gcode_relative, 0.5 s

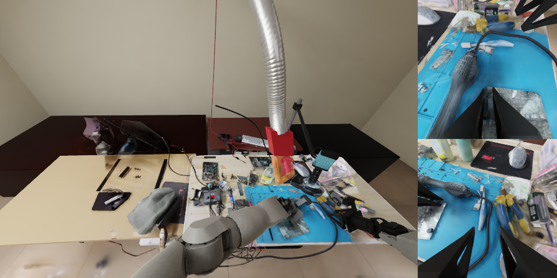R 460 -591 65, 67 21 -72, 31 -95 1, 46. L 495 -432 24, 18 -71 -68, -97 -25 1, 15. Base. Camera 152 63 812, 78 -2 -63, -2 -100 1

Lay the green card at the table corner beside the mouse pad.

T1 G91 G1 X0.0 Y0.0 Z0.0 A0.0 B0.0 C0.0 S47.0
T2 G91 G1 X-19.8 Y22.8 Z54.1 A-0.1 B-1.1 C0.3 S0.0
